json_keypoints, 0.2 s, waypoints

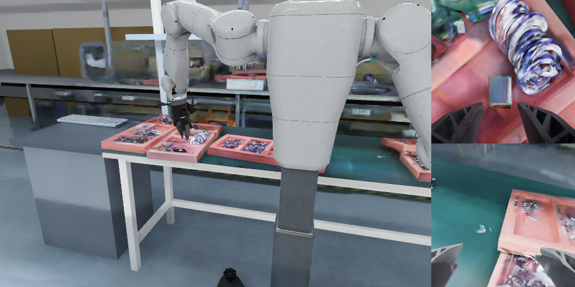R 356 -418 166, 74 28 -61, 36 -93 0, 79. L 350 519 51, 10 -9 -99, -62 -79 1, 34. Camera -859 0 464, 91 28 -32, 29 -96 0
{"right": {"points": [267.1, -451.5, 239.6, 338.4, -371.5, 166.3, 373.6, -463.8, 166.5]}, "left": {"points": [337.5, 529.7, 169.9, 333.2, 497.2, 51.3, 366.8, 540.1, 50.9]}}

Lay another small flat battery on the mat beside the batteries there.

{"left": {"points": [339.1, 530.2, 164.8, 334.9, 497.7, 46.1, 368.9, 541.0, 45.8]}}
